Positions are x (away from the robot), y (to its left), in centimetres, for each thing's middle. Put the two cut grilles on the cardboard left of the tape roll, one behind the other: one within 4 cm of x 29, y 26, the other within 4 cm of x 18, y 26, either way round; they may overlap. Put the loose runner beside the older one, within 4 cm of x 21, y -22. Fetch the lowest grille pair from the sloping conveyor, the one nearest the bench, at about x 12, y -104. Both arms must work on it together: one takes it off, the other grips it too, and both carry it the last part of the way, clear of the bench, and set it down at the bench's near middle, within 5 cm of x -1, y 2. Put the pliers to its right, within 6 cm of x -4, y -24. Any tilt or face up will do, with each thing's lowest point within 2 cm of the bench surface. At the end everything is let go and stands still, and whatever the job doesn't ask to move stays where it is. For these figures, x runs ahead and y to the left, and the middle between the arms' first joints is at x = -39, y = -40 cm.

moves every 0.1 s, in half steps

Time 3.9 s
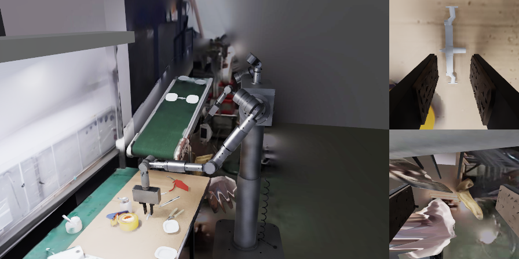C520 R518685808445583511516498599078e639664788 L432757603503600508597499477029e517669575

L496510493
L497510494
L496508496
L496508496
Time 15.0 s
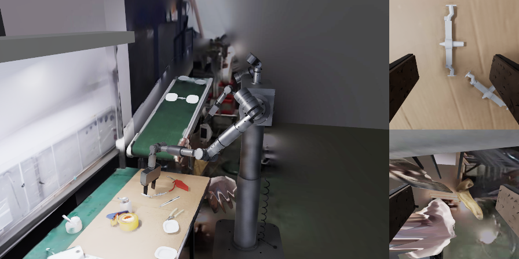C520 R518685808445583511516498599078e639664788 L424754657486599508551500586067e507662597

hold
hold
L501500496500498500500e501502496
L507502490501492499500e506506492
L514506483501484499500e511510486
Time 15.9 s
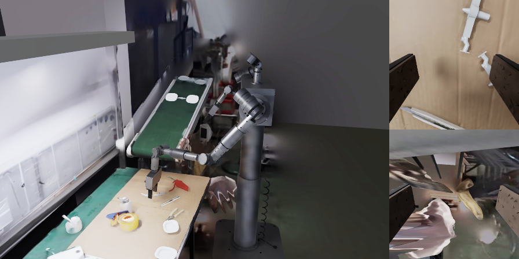C520 R518685808445583511516498599078e639664788 L432756648488599506523497597067e513666589

L547514448500456494500e540524458
L550514443500454494500e543522458
L553510440500450494500e546522455
L556508437500448494500e549520455
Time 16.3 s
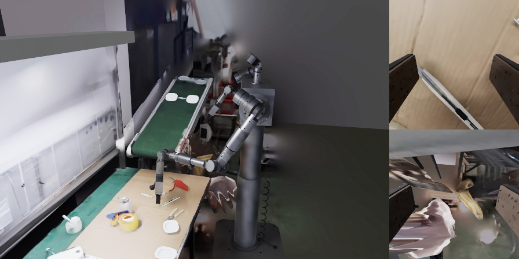C520 R518685808445583511516498599078e639664788 L442758636491600503485496599067e522671580

L557504438499448496500e551518455
L559500440497448497500e551516455
L557500438497448497500e553512457
L557498441499450499500e554510458
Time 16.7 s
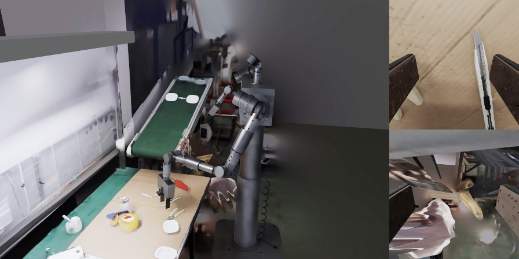C520 R518685808445583511516498599078e639664788 L454757624493600498447497585067e532674571

L556496446499454499500e553508460
L552492450499458499500e547504465
L547492454497462500500e543502469
L540494461497468500500e537502475
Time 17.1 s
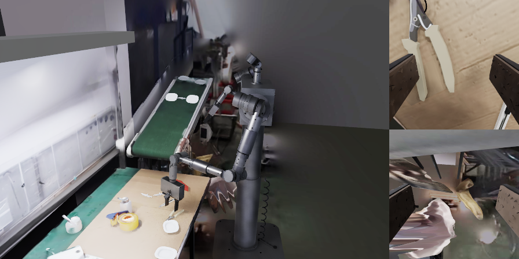C520 R518685808445583511516498599078e639664788 L464756613494600495423499564067e542675564

L533494468499474499500e529500481
L524496476499482499500e521500485
L513498487500490500500e511500492
L504498496e504500496
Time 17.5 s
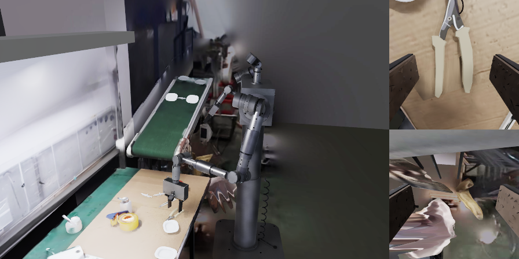C520 R518685808445583511516498599078e639664788 L469755610495600494416500555067e546675562

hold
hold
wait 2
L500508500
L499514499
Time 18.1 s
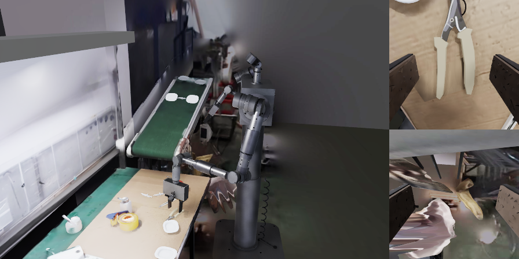C520 R518685808445583511516498599078e639664788 L469756609496600493416500555067e546675561

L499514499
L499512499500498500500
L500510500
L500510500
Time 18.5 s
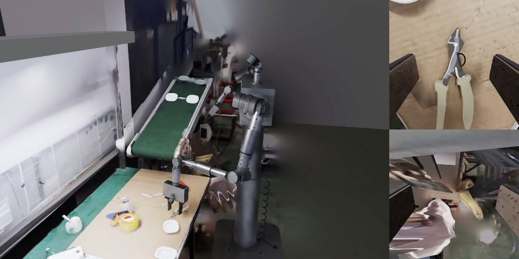C520 R518685808445583511516498599078e639664788 L469758608496600493416500554067e546675561

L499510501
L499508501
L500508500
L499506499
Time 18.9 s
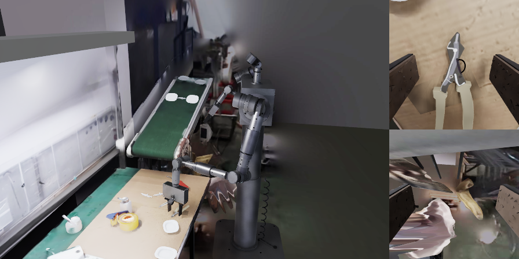C520 R518685808445583511516498599078e639664788 L469760608496600493415500553067e546675562

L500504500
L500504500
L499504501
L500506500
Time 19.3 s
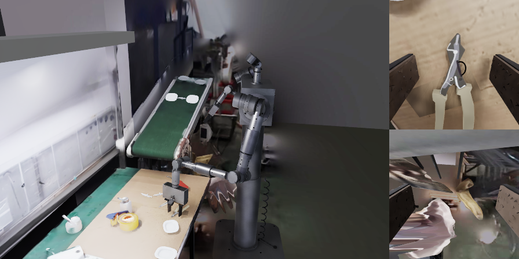C520 R518685808445583511516498599078e639664788 L468761608496600493415500553067e546675562

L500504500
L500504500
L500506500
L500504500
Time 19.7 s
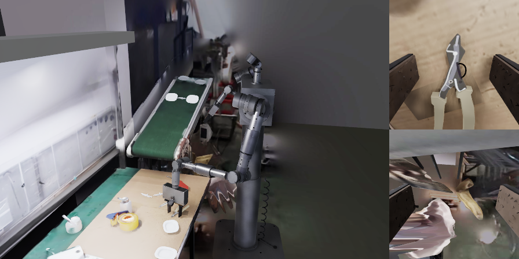C520 R518685808445583511516498599078e639664788 L468762608496600493415500553067e546675562

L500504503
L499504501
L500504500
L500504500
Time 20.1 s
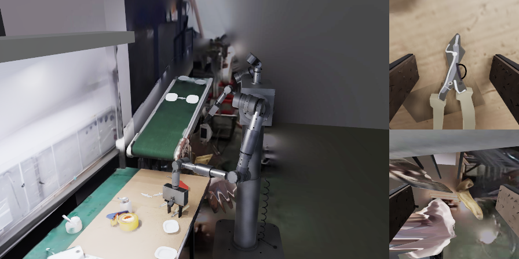C520 R518685808445583511516498599078e639664788 L468763608496600493415500553067e546675562

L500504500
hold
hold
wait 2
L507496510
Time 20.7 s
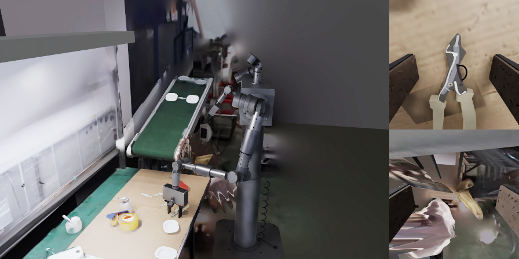C520 R518685808445583511516498599078e639664788 L468763608496600493415500553067e546675562

L511492517
L511492520500502500500
L508494514
L510498513
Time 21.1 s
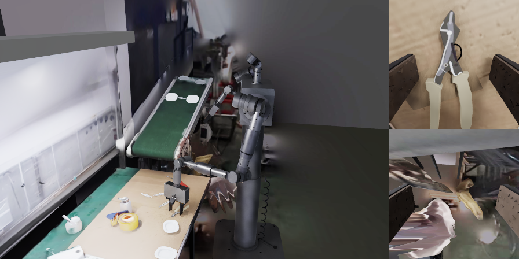C520 R518685808445583511516498599078e639664788 L470762612495600494416499554067e547676564

L510500513
L508500514
L507500513
L508500511
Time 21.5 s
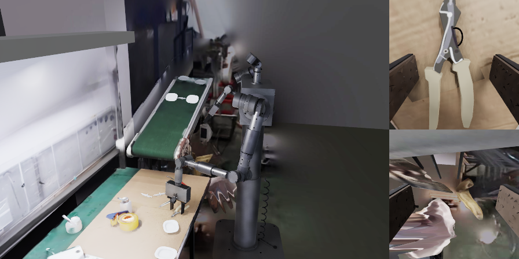C520 R518685808445583511516498599078e639664788 L472762615495600494416499554067e547676565

L508500511
L507500510
L506500509
L504500507
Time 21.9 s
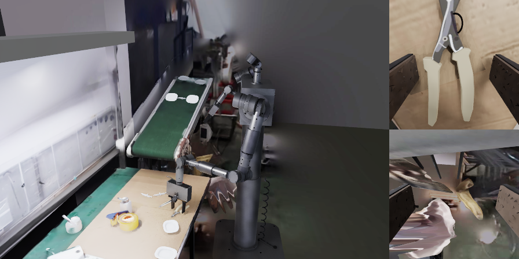C520 R518685808445583511516498599078e639664788 L473762617495600494416499554067e548677566

L504500507
L504500507
L504500504
L503500503
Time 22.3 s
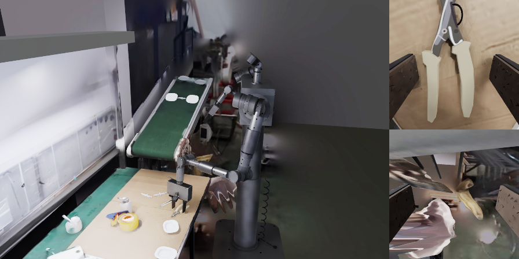C520 R518685808445583511516498599078e639664788 L474762618495600494416499554067e548677567

L503502503
L503504503
L501504504
L501502504
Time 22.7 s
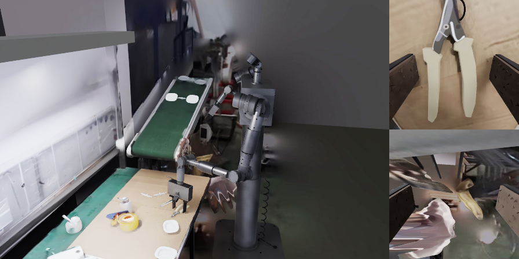C520 R518685808445583511516498599078e639664788 L474762619495600493416500554067e548677567

L503502503
L503504503
L503504503
L503502503
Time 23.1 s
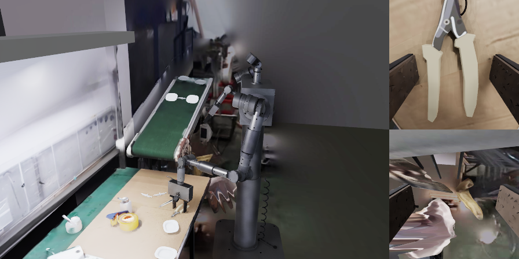C520 R518685808445583511516498599078e639664788 L475763619495600493416500554067e548677568

L503502503
L503504503
L501504504
hold
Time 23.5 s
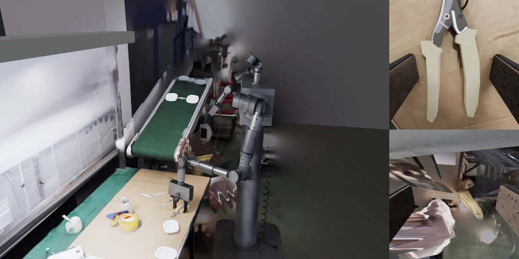C520 R518685808445583511516498599078e639664788 L475763620496600493416500554067e549677568

hold
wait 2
L500500500500500500495
L500500500500500500495
L500500500500500500490
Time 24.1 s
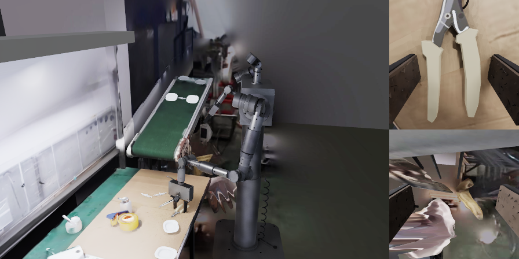C520 R518685808445583511516498599078e639664788 L476763620496600493416500554061e549677568

L500500500500500500490
L499500499500500500490
L500500500500500500490
L500500500500500500490
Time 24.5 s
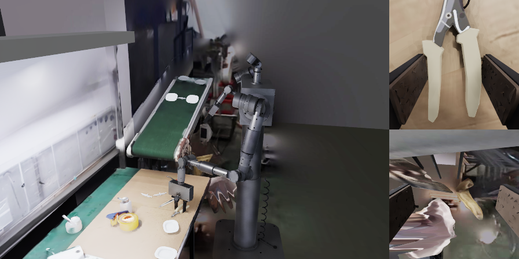C520 R518685808445583511516498599078e639664788 L476763620496600493416500554049e549677568

L499500499500500500490
L500500500500500500495
L500500500500500500495
L499488499500500500495
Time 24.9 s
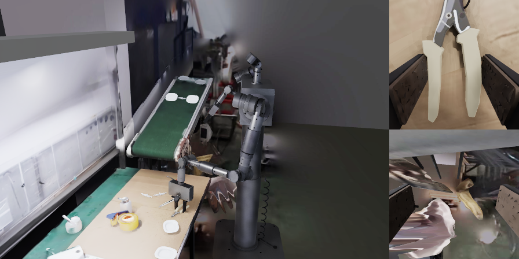C520 R518685808445583511516498599078e639664788 L476763620496600493416500554049e549677568

L500476500500500500505
L500472500
L500474500
L501486499
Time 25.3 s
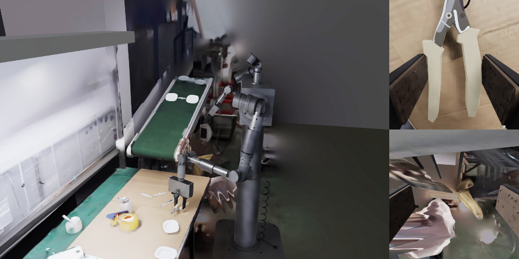C520 R518685808445583511516498599078e639664788 L475758621495600494416499555049e549677568

hold
hold
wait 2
L508500528500502500500e493500510
L531502592501508499500e474502531
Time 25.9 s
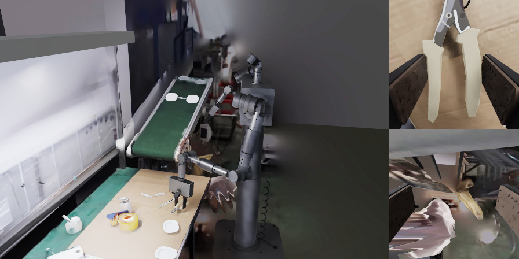C520 R518685808445583511516498599078e639664788 L477758624496600493417500555049e547677569

L558502651501514499500e456500552
L574498671500518500500e448498564
L573496644499516501500e457496562
L550498588499510501500e471496542
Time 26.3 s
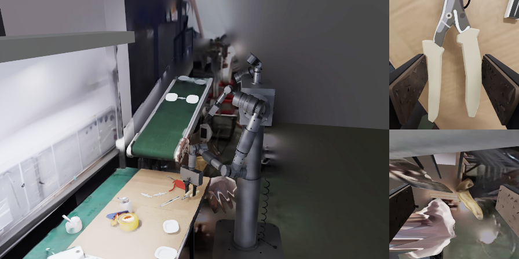C520 R518685808445583511516498599078e639664788 L492758656495600494423500563049e539677580

L521498536e488498517
L501498504
hold
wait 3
L500506500
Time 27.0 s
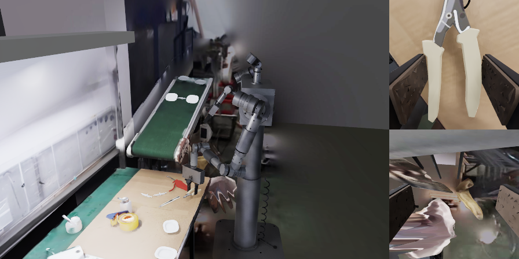C520 R518685808445583511516498599078e639664788 L493758658495600494423500564049e538676582

L501510501
L501508501
L500506500
L500508500
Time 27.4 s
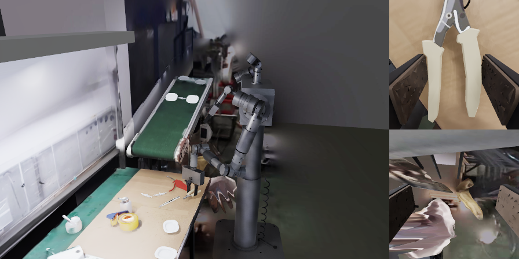C520 R518685808445583511516498599078e639664788 L493760658495600493423501564049e537676582

L500508500
L500506500
L500504500
L500504500
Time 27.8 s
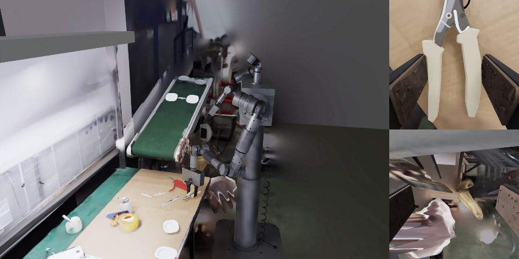C520 R518685808445583511516498599078e639664788 L493761657495600493423501564049e538676582

L500504500
L500506500
L501506501
L501504501
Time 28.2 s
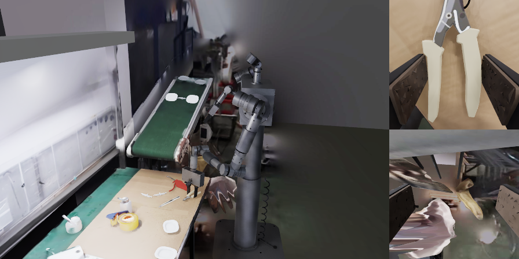C520 R518685808445583511516498599078e639664788 L493762657495600493423501564049e538677582

L500504500
L500504500
L500504500
L500504500
